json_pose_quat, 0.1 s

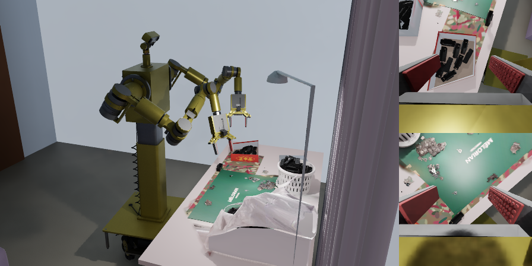R 504 -227 139, 27 -29 -92, -74 -68 0, 83. L 521 125 165, 11 -48 -87, -98 -22 0, 83. Base. Camera 802 -1910 872, -23 91 -34, 97 25 0
{"right": {"position": [0.504, -0.227, 0.139], "rotation": [0.081, 0.897, -0.393, 0.188], "gripper": 0.083}, "left": {"position": [0.521, 0.125, 0.165], "rotation": [0.159, 0.753, -0.606, 0.202], "gripper": 0.083}, "base": [0.000, 0.000, 0.000]}

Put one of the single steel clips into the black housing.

{"left": {"position": [0.520, 0.125, 0.165], "rotation": [0.159, 0.753, -0.606, 0.201]}, "base": [0.007, 0.003, 0.003]}
